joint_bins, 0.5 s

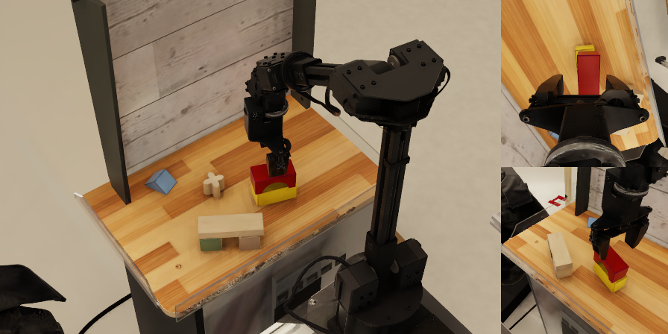R joints -11 2 35 0 53 -76, 259 -49 89, 1 0 -100, -91 42 -1, 50. Camera -355 455 966, 53 -40 -75, -62 -79 -1

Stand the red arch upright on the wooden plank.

127 144 135 128 106 125 237
